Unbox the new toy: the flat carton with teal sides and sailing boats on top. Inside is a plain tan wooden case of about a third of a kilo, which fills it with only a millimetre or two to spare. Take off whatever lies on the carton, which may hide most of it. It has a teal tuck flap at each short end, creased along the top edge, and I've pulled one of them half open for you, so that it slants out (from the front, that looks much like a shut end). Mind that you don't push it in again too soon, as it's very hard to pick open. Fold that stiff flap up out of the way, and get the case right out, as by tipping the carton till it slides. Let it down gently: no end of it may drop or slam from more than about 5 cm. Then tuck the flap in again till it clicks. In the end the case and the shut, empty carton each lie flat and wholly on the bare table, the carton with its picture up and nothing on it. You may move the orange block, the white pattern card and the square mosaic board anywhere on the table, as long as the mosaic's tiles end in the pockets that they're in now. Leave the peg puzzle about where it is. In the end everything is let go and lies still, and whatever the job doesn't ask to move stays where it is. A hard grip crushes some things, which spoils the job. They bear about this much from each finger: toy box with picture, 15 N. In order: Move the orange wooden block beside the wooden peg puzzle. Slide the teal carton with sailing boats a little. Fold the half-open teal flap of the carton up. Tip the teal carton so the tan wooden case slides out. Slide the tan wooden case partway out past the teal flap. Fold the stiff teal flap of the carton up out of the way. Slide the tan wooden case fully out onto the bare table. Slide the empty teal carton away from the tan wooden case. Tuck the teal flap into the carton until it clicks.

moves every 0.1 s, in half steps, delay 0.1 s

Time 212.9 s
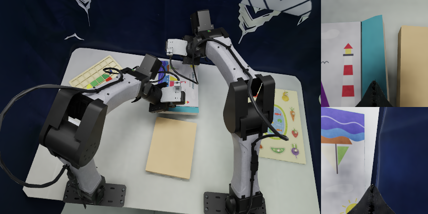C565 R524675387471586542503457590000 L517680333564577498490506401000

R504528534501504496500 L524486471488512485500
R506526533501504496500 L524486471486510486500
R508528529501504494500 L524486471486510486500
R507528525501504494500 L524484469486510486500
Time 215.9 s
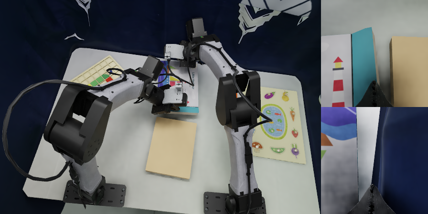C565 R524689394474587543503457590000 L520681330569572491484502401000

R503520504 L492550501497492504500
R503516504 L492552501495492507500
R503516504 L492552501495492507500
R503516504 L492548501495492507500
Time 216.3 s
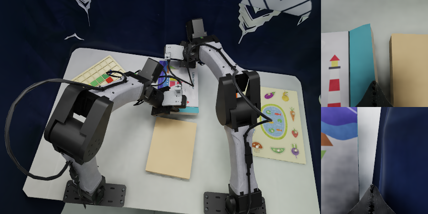C565 R524690393474587543503457590000 L520682330569572491485503401000

R503512504 L492548501495492507500
R503508504 L492546503495492507500
R502506502 L492546503495492507500
R502504500 L492544503495492509500
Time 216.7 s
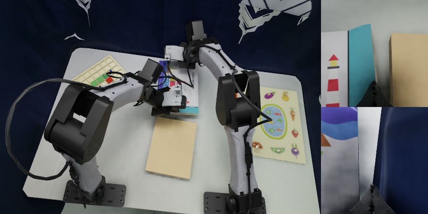C565 R524691394474586544503455589000 L520683329570571491485503401000

R502504500 L492544503495492509500
R502504500 L493540505497494508500
R502504498 L493528507499494506500
L493514507501496506500
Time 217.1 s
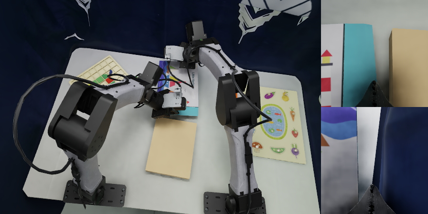C565 R524691394474586544503455589000 L520688329569572490487500401000

L493506505501496506500
L492504503
L492502503
L494502501
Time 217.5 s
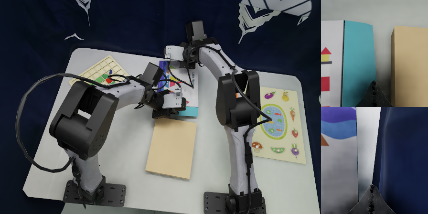C565 R524691394474586544503455589000 L520688329568572491487500401000

L496500501
L496500501
L496500501
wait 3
R501508492496502501500 L497510508504484499500
R500516484492500499500 L498522514508468499500
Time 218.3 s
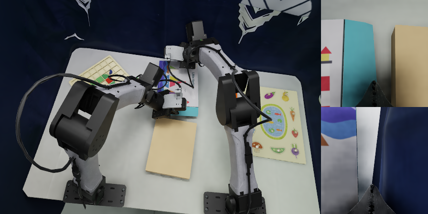C565 R524691394474586544503455589000 L520689330568573492488500401000

R501522476488500500500 L497524523510456499500
R500530468484500498500 L500510532514448496500
R500538458480500499500 L515476551519446489500
R501546449475500497500 L514470561521444489500
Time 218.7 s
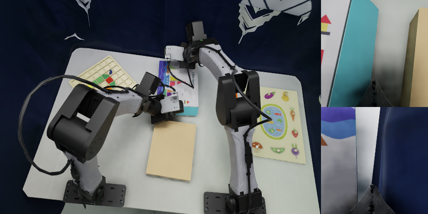C565 R524691395474585545503454589000 L517695330566575508511501401000

R501552443471500498500 L513466565521442489500
R502558435467498496500 L510462575524438487500
R501562429463498497500 L508456578526436486500
R500566423461498495500 L507452582528434486500
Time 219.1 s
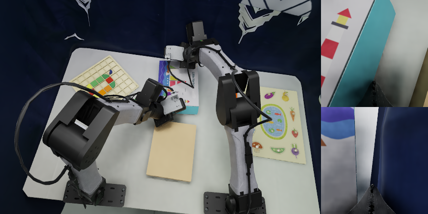C565 R524691395474585546504454589000 L518695332562575523533501406000

R500566423461498495500 L506452578529448488500
R501570419459498495500 L502450578528448486500
R503572415457498496500 L500446577528450486500
R503574413455498496500 L503444570528454482500
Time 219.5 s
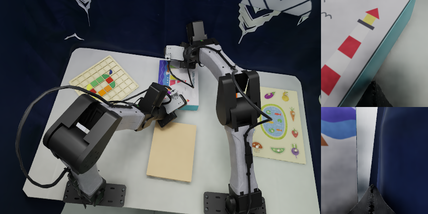C565 R525691395474585546504453588000 L517695337554575539553505416000

R502578409455498496500 L509442565528456482500
R502580405453498494500 L507438570528454482500
R501584401451498494500 L506436574530450482500
R501584401451498494500 L505436572530458482500
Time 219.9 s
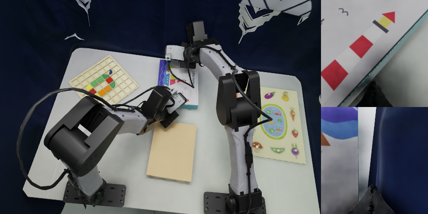C565 R525691395474585546504453588000 L517695337548575546565505424000

R503584401449498495500 L505436572532468482500
R503584401449498495500 L505436570532476482500
R503584401449498495500 L507436570532480484500
R501584399449498495500 L507436570532482484500
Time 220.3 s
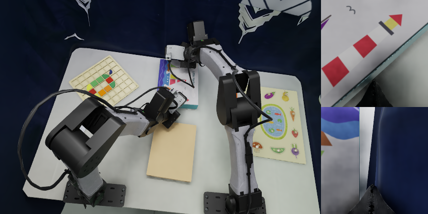C565 R525691396474585546504453588000 L516695337545575549570505429000

R501584399449498495500 L507436568532482484500
R501584399449498495500 L507436568532484484500
R501584399449498495500 L507436568532484484500
R501584399449498495500 L507436568532484484500
R502562421461500497500 L511442555528488484500
R500540441471500498500 L516448542524492485500
R498524458480500499500 L519450536520494485500
R497504478492500499500 L521456521516498484500
R496482497502500502500 L525460509512502484500
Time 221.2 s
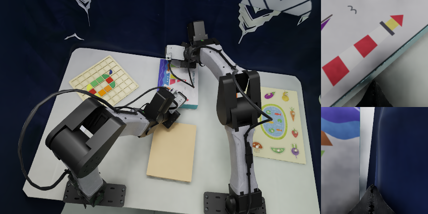C565 R525691396474585547504453588000 L516695337545574550571505429000

R492474503506500501500 L527462503510504485500
R490464503510500503500 L527462488508506485500
R488452504514500502500 L527460472506508485500
R490438499512502502500 L525454462506508485500
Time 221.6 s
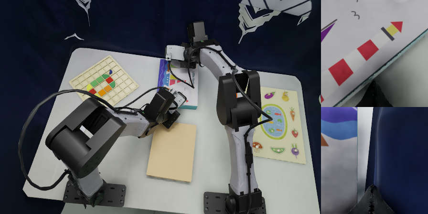C565 R525691396473583549504450587000 L516695337544574551571506430000

R491424495508502503500 L526446456504508485500
R496400486504502501500 L521432463502508488500
R499374478500504500500 L512418472501506492500
R513360460492508501514 L496406486498512498514
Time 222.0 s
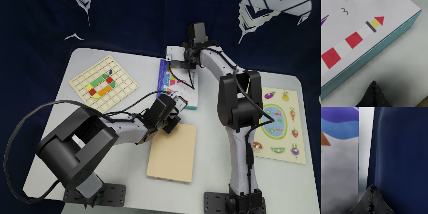C565 R526690394474585547504453588000 L516690331544574551571506430000

R524350452488514504509 L485402496493518505509
R539358444483520508515 L479408507489530510515
R556376438476526513507 L471420512486542514508
R544402454483522512505 L485446494485540508506
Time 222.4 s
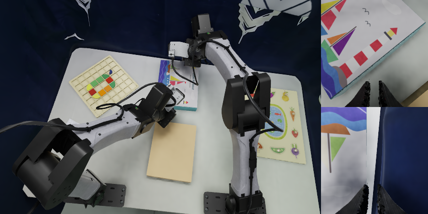C565 R531679387477589539510463592017 L508679335538580547569509428017

R541414446480522515511 L488454483483548508511
R534412439476522517511 L486454484481552509511
R520410451484516516506 L497452490486546502506
R522402453486518516512 L496454497486544502512
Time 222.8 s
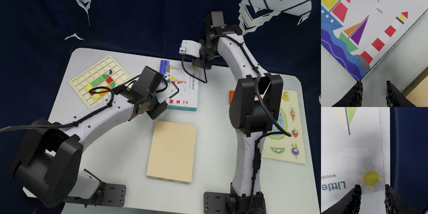C565 R540678380478594527522478595027 L501674338535587536558510419027

R524402454486518516511 L498466484482544504511
R522404453486518516506 L496464488480544505506
R511410464494512513500 L505466489488534498500
R507416465493510511511 L508468485487532496512
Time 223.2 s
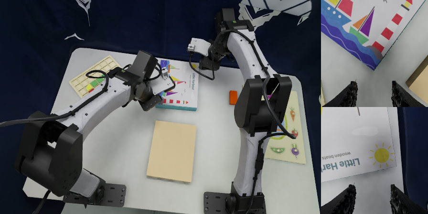C565 R546675375476595520531488594038 L497672339530592525546509412038

R502418467495510511511 L510472483487530494512
R502416471497510510506 L511468492489528491506
R505420473497510510500 L513468494492524489500
R505420475499508510500 L517470492492522489500
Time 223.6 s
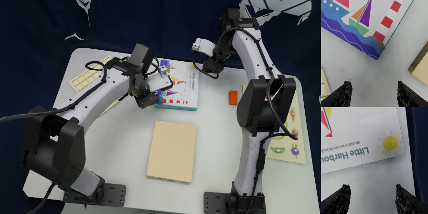C565 R548673371475596514535495594049 L494671339527595519539507408049

R501420478501508510500 L519470491492522489500
R501424476499508510500 L520470495492522487500
R499424476499508510500 L518470498494520487500
R496424482503506510500 L520472495494518485500
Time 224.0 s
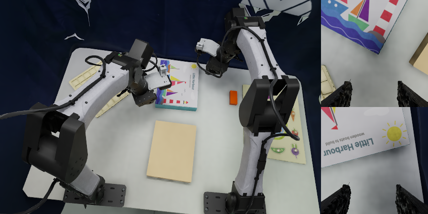C565 R551672369474596511538499593049 L492670339525596515534505406049

R492428485505504507500 L525474493496514484500
R488432487505502507500 L529474492498512482500
R487432490507502507500 L531476494498512482500
R487432492509502507500 L532474496498512482500
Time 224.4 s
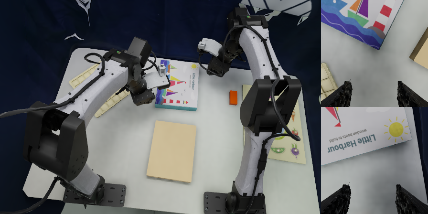C565 R551671369474596510539501592049 L491670338524596513533505406049

R489434491509502507500 L532474496498510482500
R489438493509502505500 L530478496498510482500
R492452497506500503500 L523486493498506484500
R494476499 L517492492496504488500
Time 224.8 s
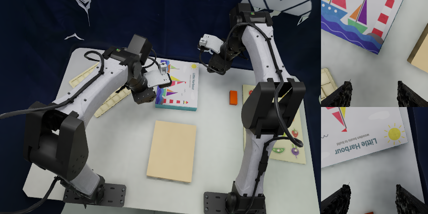C565 R550663368471595515540498592049 L494667339529595512529503404049

R497502496 L511494494499502492500
R497514496 L506496497
R500514498
R500514500
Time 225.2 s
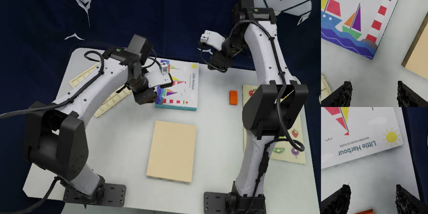C565 R550661368471595515540498592049 L495667338532594510528501404049

R502512500
R500512500
R500512500
R502512500
R502512500
R500512500
R500512500
R502512500
R502510502
R500508502
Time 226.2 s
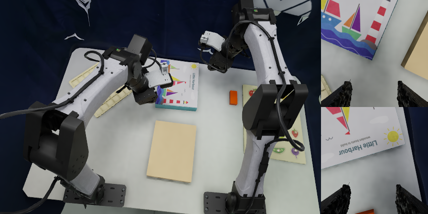C565 R550662367471595514540499592049 L495667338532594510528501404049

R501506504
R501506504
R501504504
hold
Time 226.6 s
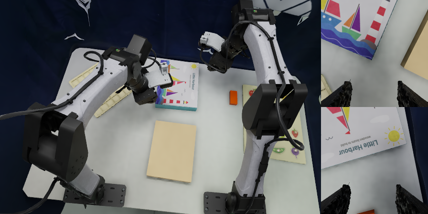C565 R550663367471595513540499592049 L495666337532594510528501404049

R501498504
R503496504
R503496504
R500496502
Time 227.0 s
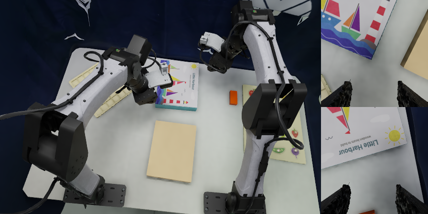C565 R550663367471595513540500592049 L495667337532594510528501404049

R500496502
R500496502
R502496502
R500496502
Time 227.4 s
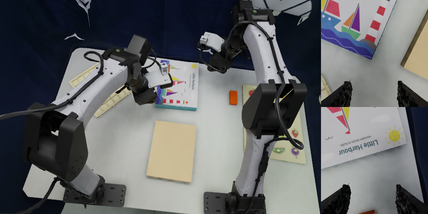C565 R550663367471595513540500592049 L495667337532594510528501404049

R500498502
hold
hold
hold
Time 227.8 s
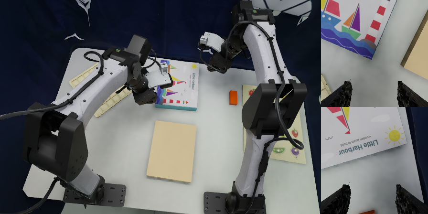C565 R550663367471595513540500592049 L495667337532594510528501404049

done
